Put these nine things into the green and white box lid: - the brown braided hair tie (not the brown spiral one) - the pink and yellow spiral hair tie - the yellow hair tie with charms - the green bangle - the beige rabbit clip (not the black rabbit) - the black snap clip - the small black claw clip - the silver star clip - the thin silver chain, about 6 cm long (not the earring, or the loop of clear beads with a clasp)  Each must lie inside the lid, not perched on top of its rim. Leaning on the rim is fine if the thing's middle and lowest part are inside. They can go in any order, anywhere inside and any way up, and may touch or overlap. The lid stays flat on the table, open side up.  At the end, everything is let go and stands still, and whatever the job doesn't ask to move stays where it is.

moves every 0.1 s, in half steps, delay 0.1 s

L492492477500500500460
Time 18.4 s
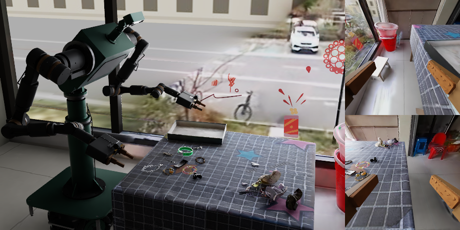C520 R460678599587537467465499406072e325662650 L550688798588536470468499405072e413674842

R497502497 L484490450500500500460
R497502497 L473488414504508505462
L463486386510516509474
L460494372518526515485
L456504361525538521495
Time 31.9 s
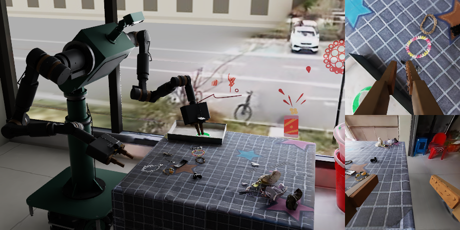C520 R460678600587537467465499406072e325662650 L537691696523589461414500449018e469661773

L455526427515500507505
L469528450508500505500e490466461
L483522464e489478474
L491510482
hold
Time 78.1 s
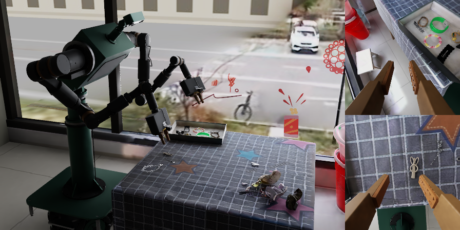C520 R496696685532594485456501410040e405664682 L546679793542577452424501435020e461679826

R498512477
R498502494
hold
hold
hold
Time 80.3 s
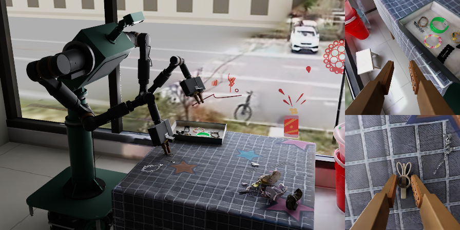C520 R499707679532593484454500411018e404665681 L546679793542577452424501435020e461679826

hold
R500478500
R500456500
R512436517501494496490
R523422534500488494490
R540444564500476487490
R557466592499464479490e501482525
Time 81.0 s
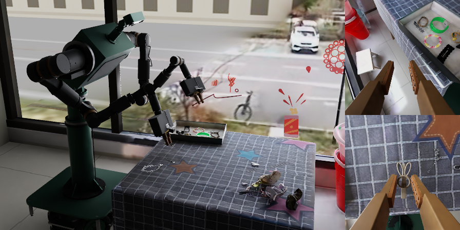C520 R502694685535592486460501408018e407662684 L546679793542577452424501435020e461679826

R559484600498458475490e493492517
R560490606499454473490
R560494606499450473490
R560494606499450473490
R560494602498456475490
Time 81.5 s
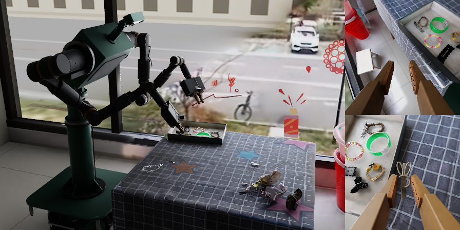C520 R518689714559580506504505400018e409660685 L546679793542577452424501435020e461679826

R563492605498456475490
R555504595498468482490e551484484
R551514584498482488490e556472495
R537530557498490494490
R519550529
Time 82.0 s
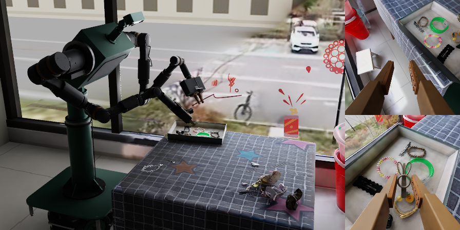C520 R533691739567570524534500406018e419657682 L546679793542577452424501435020e461679826

R509548514
R501536504
R501520502500500500514
R501510502500500500514
R500504500500500500509
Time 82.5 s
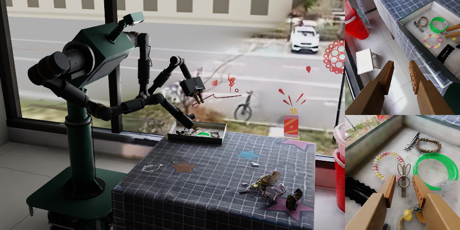C520 R535701742567570525535500406027e421655683 L546679793542577452424501435020e461679826

hold
hold
hold
hold
R497474497
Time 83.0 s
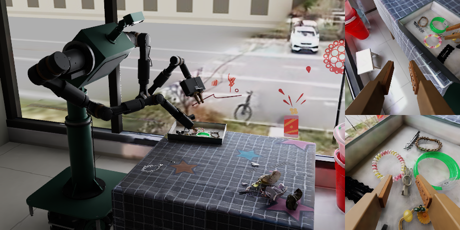C520 R535701742567570525535500406031e421655683 L546679793542577452424501435020e461679826

R495448493
R481446460501508502500
R467452427502516506500
R455476399503530509500
R443500376504544516500
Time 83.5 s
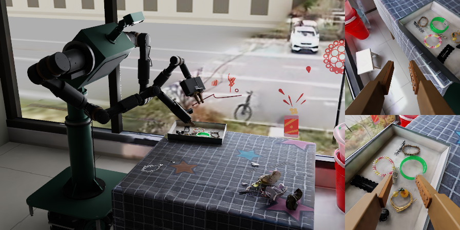C520 R530689731567572519526501403031e417658681 L546679793542577452424501435020e461679826

R439510371503552520500
R440510375504556522500
R440510375504558522500
R439508373504558522500e480494526
R442510374503552520500e485494523
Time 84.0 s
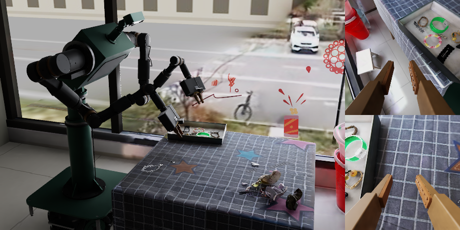C520 R514691695553584488474503403031e408663682 L546679793542577452424501435020e461679826

R442514381504548518500
R458518394502536512500
R470522405501526508500
R479520431501512504500
R489518453
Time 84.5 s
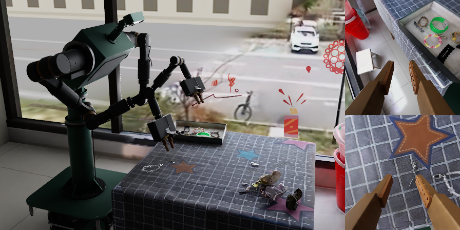C520 R501697666535590475442500418031e406664682 L546679793542577452424501435020e461679826

R496510476e494502500
R498502494e500496511
hold
hold
hold
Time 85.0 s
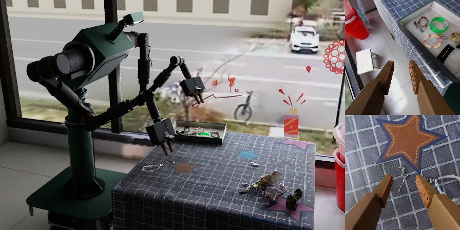C520 R501698661535590475441501419031e405665680 L546679793542577452424501435020e461679826

hold
R505514496
R512528493499502503500
R512532491
R513530489
R507524491
R506518494
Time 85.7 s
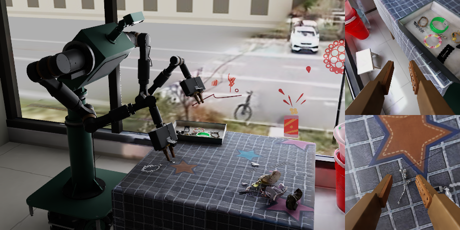C520 R503705660534590475441499419031e405666679 L546679793542577452424501435020e461679826

R503508497
Re498496507
hold
hold
R500504500
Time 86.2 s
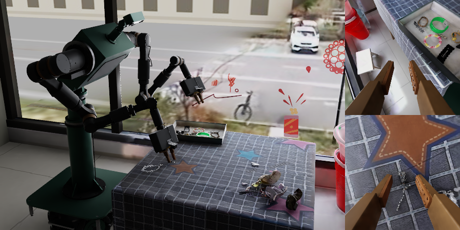C520 R504707659534590474440500420031e406666678 L546679793542577452424501435020e461679826

R502506499502498499500
R501504497
R499504498
R500506500
R500508500
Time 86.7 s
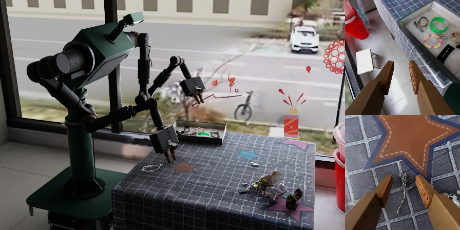C520 R504707659535590475442500419031e406666678 L546679793542577452424501435020e461679826

R500508500
R500508500
R500500500
R500500500
R500500500
R498498501
hold
R500500500500500500474
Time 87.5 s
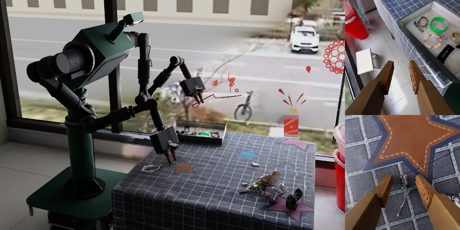C520 R505708659535590475442500419031e405666678 L546679793542577452424501435020e461679826

R500500500500500500474
R500500500500500500483
R500500500500500500494
hold
hold
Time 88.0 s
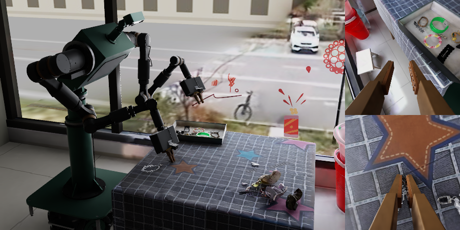C520 R505707659536590475442501419005e406666678 L546679793542577452424501435020e461679826

hold
R500484500
R500468500
R500444500
R500430500
R504434501
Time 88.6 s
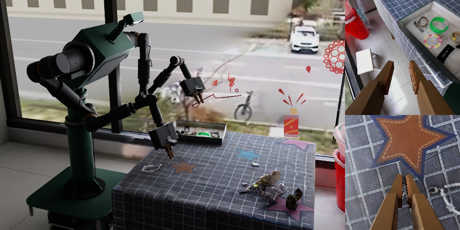C520 R503701659534591476441500419004e407665679 L546679793542577452424501435020e461679826

R504446501
R503470501
R501492502
hold
hold
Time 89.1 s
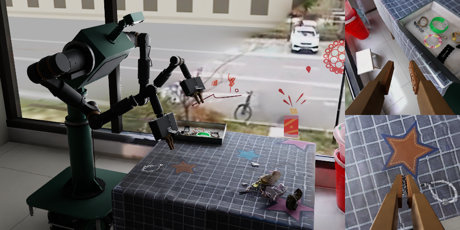C520 R504691659535591476441501419004e411663681 L546679793542577452424501435020e461679826

hold
hold
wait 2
R500478500
R501454502
R507432521499498498500
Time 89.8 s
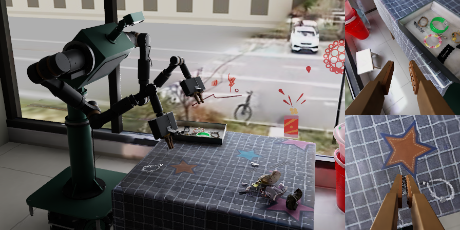C520 R503689659534591476441500419004e412662682 L546679793542577452424501435020e461679826

R508422540499496498500
R513444578500486494500
R518468610500476489500
R518486625500470487500
R517494630497464486500
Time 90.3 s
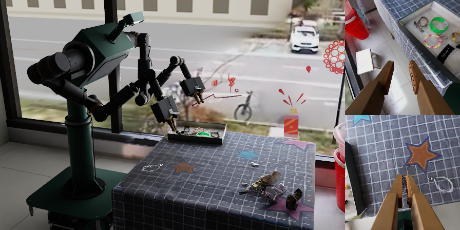C520 R507674678543588479452503412004e414656688 L546679793542577452424501435020e461679826

R515498629497460486500
R516494628498458484500
R516496626498458484500
R515496629496458484500
R514496627496458484500
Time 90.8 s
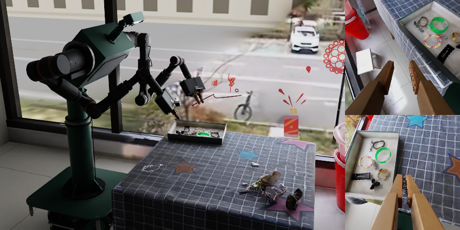C520 R512672713561580498490505401004e406655694 L546679793542577452424501435020e461679826

R515496629496458484500e513502489
R515498624497462486500e524496489
R519496618497466486500
R514520597498474490500
R509544578497480492500
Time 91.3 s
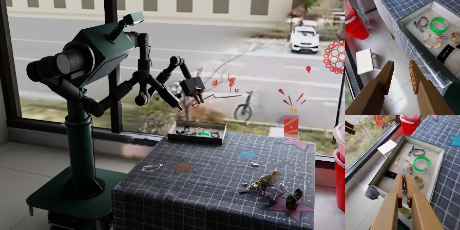C520 R516672748568571520527502404004e409654693 L546679793542577452424501435020e461679826

R505574543498488494500
R501598515
R499596503
R499582498
R499558496
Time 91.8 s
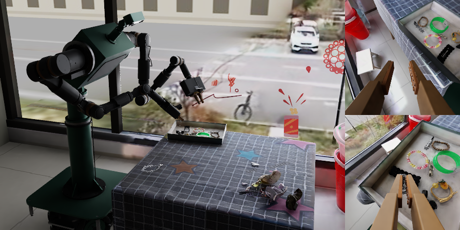C520 R518693756568569524534500406004e409656691 L546679793542577452424501435020e461679826

R499538496
R500520500500498500517
R497514499500498500517
R499506498500500500509
Re495496510
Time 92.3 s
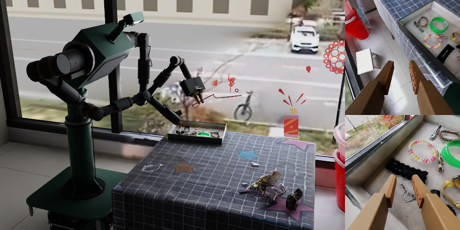C520 R518700756568569525535500406021e408657689 L546679793542577452424501435020e461679826

Re495496510
hold
hold
hold
hold
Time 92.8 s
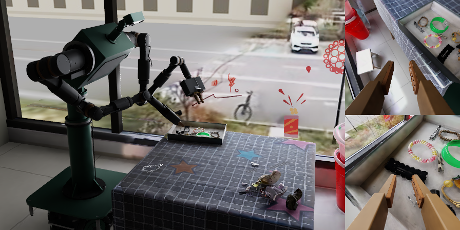C520 R518700756568569525535500406021e407657690 L546679793542577452424501435020e461679826

hold
R497476499
R493452498
R464432489
R439418479
R427434475
R425450474e455530476
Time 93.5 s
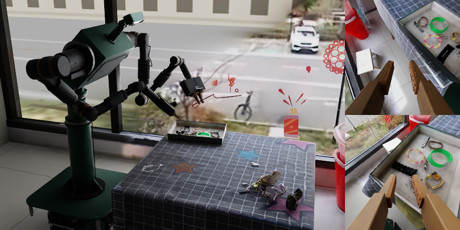C520 R509684753568569525535500406021e400659691 L546679793542577452424501435020e461679826

R437468478e477528466
R456480484
R478490491
R493498498e504504492
Re508502493
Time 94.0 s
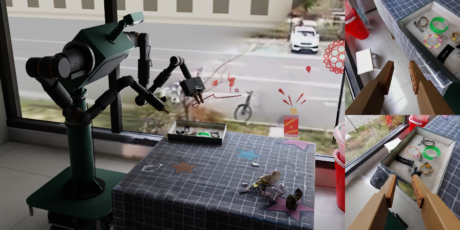C520 R496678748568569525535500406021e393663687 L546679793542577452424501435020e461679826

hold
hold
hold
hold
hold
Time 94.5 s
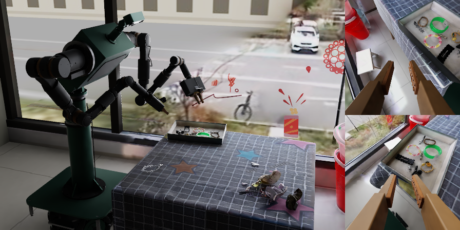C520 R496679749568569525535500406021e393664687 L546679793542577452424501435020e461679826

hold
hold
hold
hold
hold
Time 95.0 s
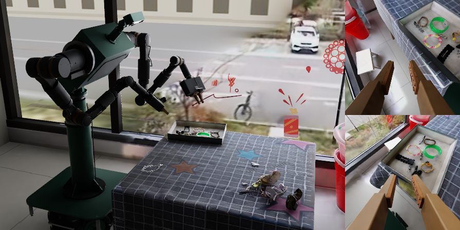C520 R496679749568569525535500406021e393664687 L546679793542577452424501435020e461679826

hold
hold
hold
hold
hold
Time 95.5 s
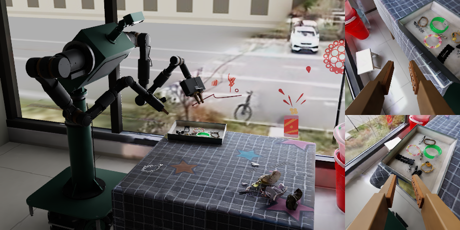C520 R496679749568569525535500406021e393664687 L546679793542577452424501435020e461679826

done
